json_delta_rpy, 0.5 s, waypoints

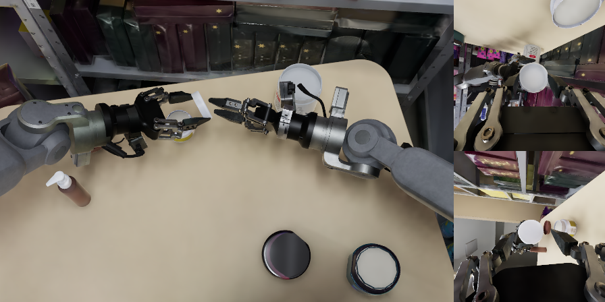R 491 159 140, 14 99 -4, 22 -7 -97, 79. L 485 188 137, 46 -81 -36, 83 54 -15, 57. Camera 97 78 928, 36 5 -93, 14 -99 0

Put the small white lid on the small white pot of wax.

{"right": {"position": {"x": 1.8, "y": 16.6, "z": 1.8}, "rotation": {"roll": 0.2, "pitch": -0.2, "yaw": 0.1}, "grip": 0.84}, "left": {"position": {"x": 0.0, "y": -0.1, "z": 0.0}, "grip": 0.50}}
